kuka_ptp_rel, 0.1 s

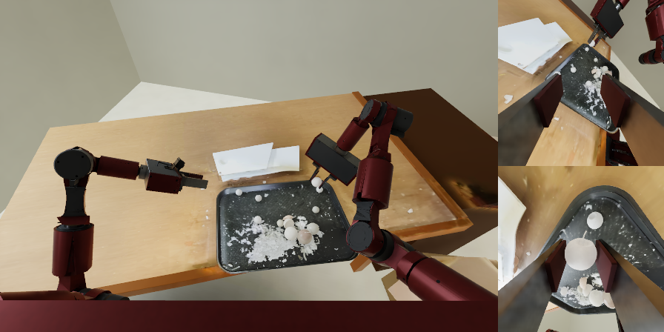R joints 144 -106 -60 -65 -20 115 28, 573 -228 78, -4 25 -97, -67 -72 -16, 31. L joints -104 -99 100 -118 -49 98 9, 501 142 173, 17 -86 -48, -74 -43 51, 43. Torso joints 561. Base. Head 0 50. Camera 96 -1 718, 65 0 -76, 0 -100 0

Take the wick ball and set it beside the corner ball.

R: PTP_REL {A1 -0.35, A2 0.00, A3 0.00, A4 0.28, A5 0.05, A6 -0.25, A7 0.03}
R: GRIP(24.9)
L: PTP_REL {A1 -0.07, A2 0.17, A3 -0.07, A4 -0.08, A5 -0.31, A6 0.14, A7 0.00}
L: GRIP(41.3)
